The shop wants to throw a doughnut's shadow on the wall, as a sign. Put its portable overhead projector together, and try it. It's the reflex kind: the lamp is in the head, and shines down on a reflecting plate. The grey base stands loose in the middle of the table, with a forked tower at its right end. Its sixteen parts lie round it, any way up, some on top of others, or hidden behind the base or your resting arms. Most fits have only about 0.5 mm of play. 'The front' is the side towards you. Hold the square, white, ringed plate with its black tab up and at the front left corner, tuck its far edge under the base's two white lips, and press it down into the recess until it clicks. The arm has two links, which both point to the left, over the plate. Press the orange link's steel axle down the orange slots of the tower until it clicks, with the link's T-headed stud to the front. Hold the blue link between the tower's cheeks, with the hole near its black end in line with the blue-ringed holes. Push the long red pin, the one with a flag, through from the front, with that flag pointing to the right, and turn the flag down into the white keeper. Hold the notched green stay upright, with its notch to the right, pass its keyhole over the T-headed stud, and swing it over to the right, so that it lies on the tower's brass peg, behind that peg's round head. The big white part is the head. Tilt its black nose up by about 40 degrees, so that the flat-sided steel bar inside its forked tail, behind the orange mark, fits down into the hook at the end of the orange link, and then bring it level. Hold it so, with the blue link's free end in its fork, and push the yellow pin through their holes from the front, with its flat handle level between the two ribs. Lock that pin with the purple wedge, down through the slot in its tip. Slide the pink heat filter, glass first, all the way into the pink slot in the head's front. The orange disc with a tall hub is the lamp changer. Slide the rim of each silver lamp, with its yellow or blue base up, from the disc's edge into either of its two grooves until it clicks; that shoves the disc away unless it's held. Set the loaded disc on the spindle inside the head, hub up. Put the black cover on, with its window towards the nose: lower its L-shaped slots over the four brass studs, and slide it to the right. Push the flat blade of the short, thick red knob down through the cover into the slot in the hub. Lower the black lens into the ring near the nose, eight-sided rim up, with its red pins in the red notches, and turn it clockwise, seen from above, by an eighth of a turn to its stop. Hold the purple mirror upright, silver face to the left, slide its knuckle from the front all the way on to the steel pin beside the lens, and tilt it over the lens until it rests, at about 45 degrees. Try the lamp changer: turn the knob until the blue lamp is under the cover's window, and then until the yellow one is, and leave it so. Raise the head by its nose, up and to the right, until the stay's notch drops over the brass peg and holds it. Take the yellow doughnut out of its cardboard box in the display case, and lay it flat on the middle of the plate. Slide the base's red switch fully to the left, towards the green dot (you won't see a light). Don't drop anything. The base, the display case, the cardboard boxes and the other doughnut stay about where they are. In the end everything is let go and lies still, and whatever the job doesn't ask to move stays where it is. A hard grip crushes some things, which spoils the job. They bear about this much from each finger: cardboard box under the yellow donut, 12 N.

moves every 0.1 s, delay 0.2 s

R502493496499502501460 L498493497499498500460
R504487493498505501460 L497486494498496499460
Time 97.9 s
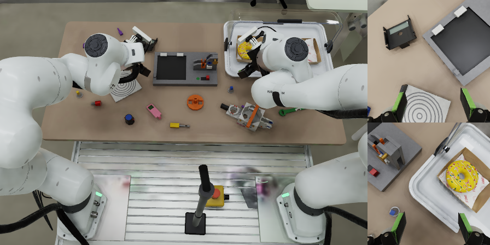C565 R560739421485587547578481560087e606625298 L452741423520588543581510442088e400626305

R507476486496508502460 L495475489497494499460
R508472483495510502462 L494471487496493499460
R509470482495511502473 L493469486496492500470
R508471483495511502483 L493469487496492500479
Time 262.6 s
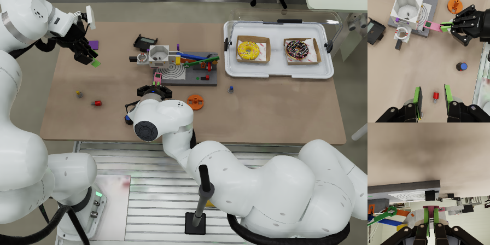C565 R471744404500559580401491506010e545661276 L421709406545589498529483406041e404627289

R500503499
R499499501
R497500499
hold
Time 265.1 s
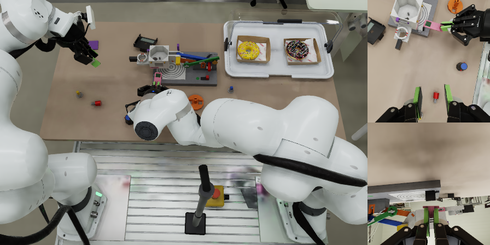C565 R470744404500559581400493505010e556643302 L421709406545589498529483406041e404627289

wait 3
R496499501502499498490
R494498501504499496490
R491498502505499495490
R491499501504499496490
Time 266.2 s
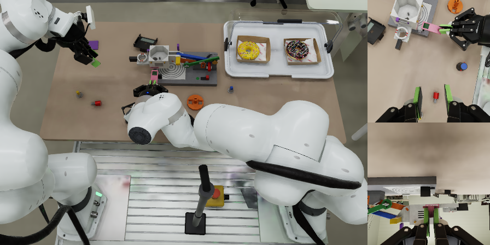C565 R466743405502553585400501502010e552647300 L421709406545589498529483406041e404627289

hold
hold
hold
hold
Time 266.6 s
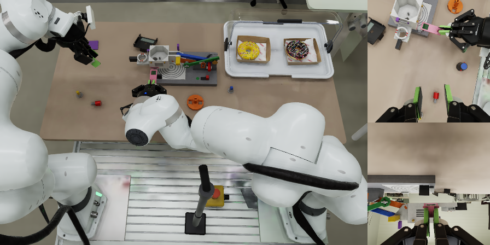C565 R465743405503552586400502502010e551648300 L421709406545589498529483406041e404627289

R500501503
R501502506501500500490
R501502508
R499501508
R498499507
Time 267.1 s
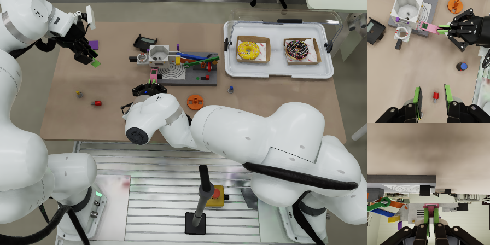C565 R466743407504551586400503503010e551648300 L421709406545589498529483406041e404627289

R499499508
R500501508
R500501508
R500501510
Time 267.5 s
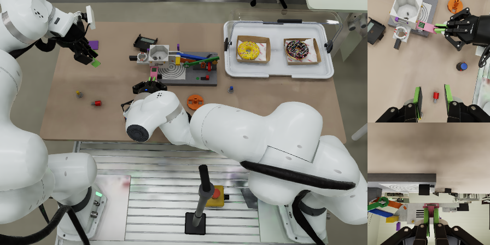C565 R466743409503551586400502502010e550649301 L421709406545589498529483406041e404627289

R500500500
R500500500
R500499498
hold
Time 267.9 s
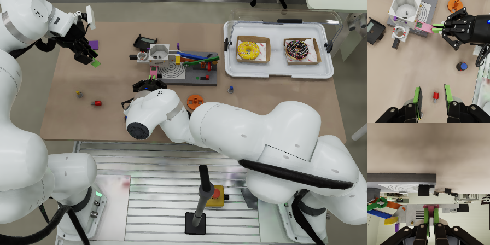C565 R465743410503551586400503502010e550649301 L421709406545589498529483406041e404627289

hold
hold
hold
R500499497
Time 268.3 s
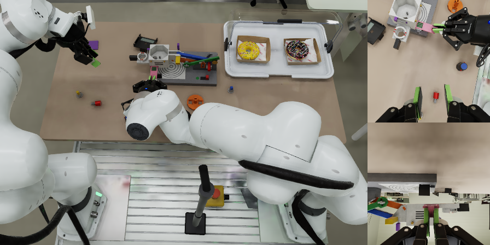C565 R465743410503551586400503502010e550649301 L421709406545589498529483406041e404627289

R500498494499501500490
R501498492
R502498492498501500490
R502500496
R502500499
hold
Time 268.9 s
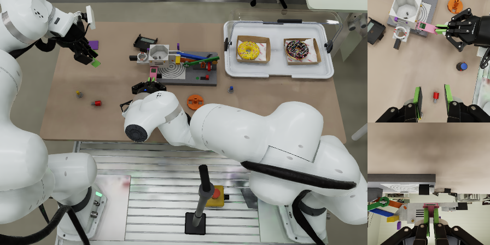C565 R465742408504553585400502503010e551648301 L421709406545589498529483406041e404627289

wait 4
R500501502501501500490
R499502504502501500490
R498502506
R498501508
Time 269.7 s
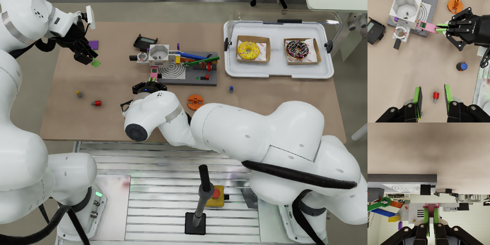C565 R466742408505552585400502504010e551648301 L421709406545589498529483406041e404627289

R499499509
R499500508
R500500508
R500500509
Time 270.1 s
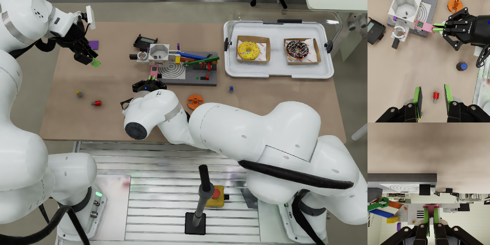C565 R466743410505552585400502504010e549650301 L421709406545589498529483406041e404627289

R501500511
R501500510
R500500508
R500500508
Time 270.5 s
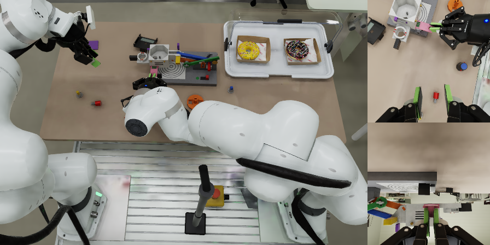C565 R466743413505552586400502504010e549650302 L421709406545589498529483406041e404627289

R500500509
R500500509
R500500508
R500500508
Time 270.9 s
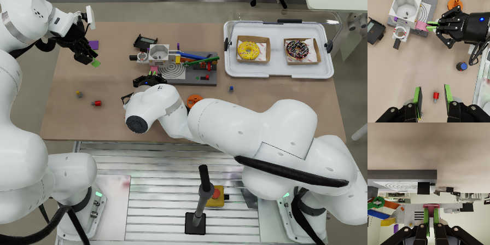C565 R466743416505551586400502504010e548651304 L421709406545589498529483406041e404627289

R500500508
R500500508
R500500508
R500500509
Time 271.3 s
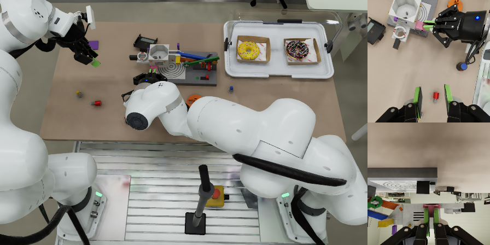C565 R466743419505551586400502504010e547652305 L421709406545589498529483406041e404627289

R500500509
R500500509
R500500508
R500500500
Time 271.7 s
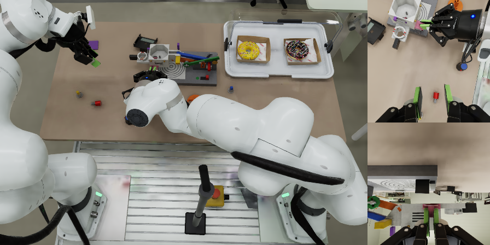C565 R466743421505552586400502504010e547653306 L421709406545589498529483406041e404627289

R500500500
hold
hold
hold
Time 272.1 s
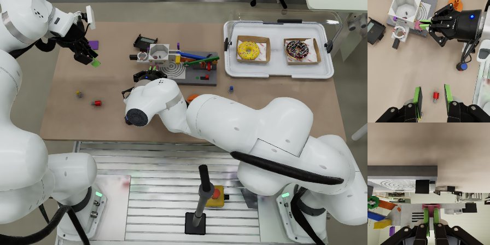C565 R466743422505551586400502504010e547653306 L421709406545589498529483406041e404627289

R500500503
R500500505
R500500508
R500500509
R500500500
R500500500
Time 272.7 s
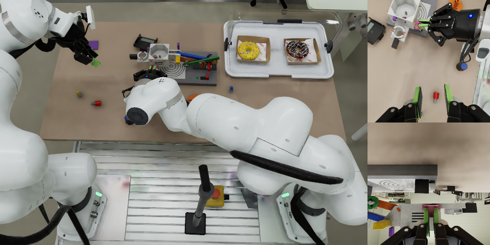C565 R466743423505552586400502504010e546653306 L421709406545589498529483406041e404627289

hold
hold
hold
hold
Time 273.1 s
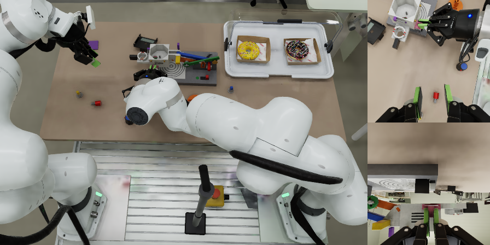C565 R466743423505551586400502504010e546653307 L421709406545589498529483406041e404627289

hold
R500500502
R500500503
R500500504
R500500504
R500500502
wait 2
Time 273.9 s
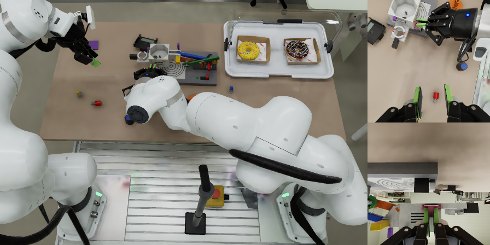C565 R466743424505551586400502504010e546654307 L421709406545589498529483406041e404627289

hold
R500500501500500500514
R500500501500500500510
R500500501500500500510
hold
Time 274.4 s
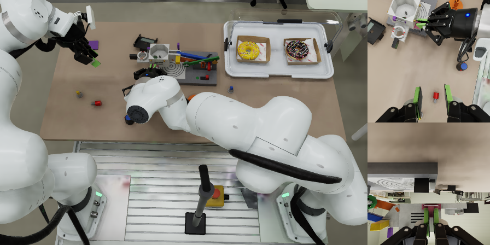C565 R466743425505551586400502504014e546654307 L421709406545589498529483406041e404627289

R499501497
hold
hold
hold
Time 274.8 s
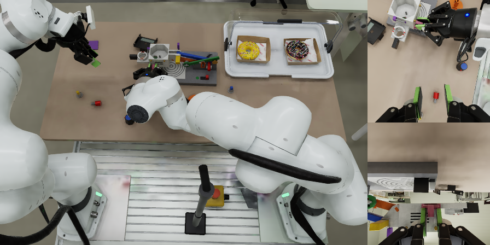C565 R466743424505551586400502504019e546654307 L421709406545589498529483406041e404627290

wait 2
R500496493500500500513 L496503500498497501491
R500491487500500500513 L492506500495494501491
R508487480498501503510 L487511501492490502494
R516487479496502506500 L485512502491488502500
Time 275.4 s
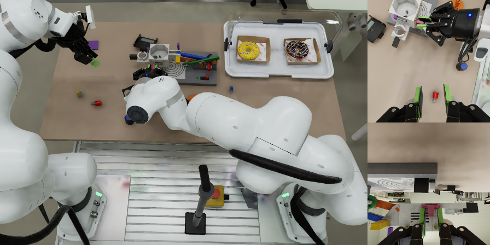C565 R465742422505551586400502504032e548651306 L419710406544590497533480408032e404627291

R527493486492503509500 L484513502491488502500
R531497492491503512500 L484512501491488502500
R534500497490503513500 L484513502490487502500
R534501497490504513500 L484513502490487503500
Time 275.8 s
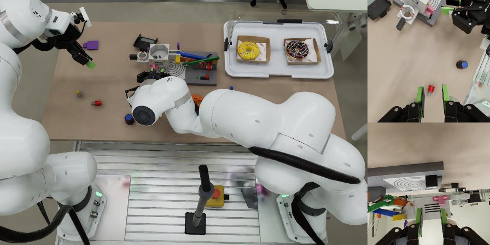C565 R473738416503558581401492509033e556644305 L413715407543590493548471417033e404626296

R534501497489505512500 L483513502490487503500
R533501498490505512500 L483512502491487503500
R533501499490505512500 L484512502491487503500
R533501499490505512500 L484513501491487503500
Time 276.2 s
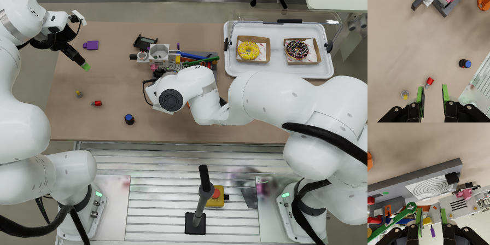C565 R487739414496569572405475519033e571635310 L407720408541590488564462433033e404626302

R533501499489505511500 L484513502490488503500
R533501498489505511500 L483513502490488504500
R533501498488506511500 L483513502491487504500
R533501498488506511500 L484513502491487504500
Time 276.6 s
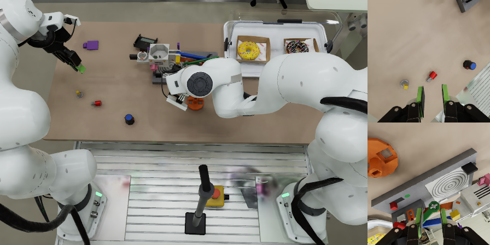C565 R501739414489578562413463532033e588629316 L400726408540590484577458453033e402626309

R533501499488506510500 L483513501491487504500
R532500499488506510500 L483513503491487504500
R532500498488506509500 L484513502491487504500
R532500498488506509500 L484513501491487505500
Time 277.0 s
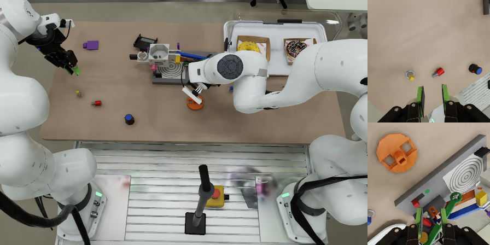C565 R515740413482585549424456548033e606628321 L393732409538590479587458475033e400626316

R533501498488507509500 L484514501491488505500
R533500499487507509500 L485514502491488505500
R533500499487507508500 L487513501491487505500
R533499499487507507500 L490511500492487506500
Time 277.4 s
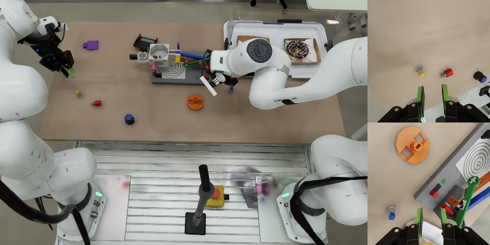C565 R530741412473590535438456565033e628631324 L386739410536590474593463500033e397628323

R533500499487507507500 L494507500492487506500
R531500498488507507500 L496505500492488506500
R519500499493504504500 L498503500495493503500
R516501499494503503500 L499503500496494503500
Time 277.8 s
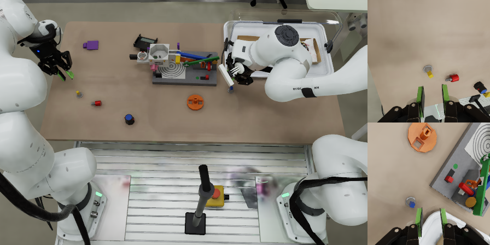C565 R542741411467592522450463578033e644637324 L383742410534589471594471520033e396629328

R514502499493504503500 L500502499495492503500
R518501501492504504500 L500503499495493503500
R514500502495502503500 L500502500497496503500
R507502501492504503500 L500502500495493504500
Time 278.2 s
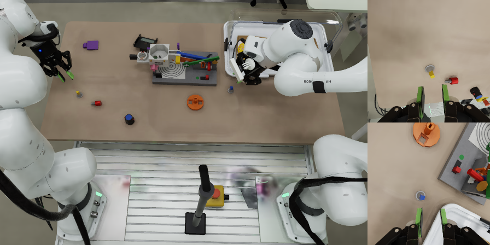C565 R550743410463592514457470585033e652642323 L382743410534589468592477532033e395629330

R504504500487508505500 L500503499493489506500
R502504501485508506500 L500505499492488506500
R500504502487507505500 L501505499493489506500
R498504501491505503500 L501503499495493504500
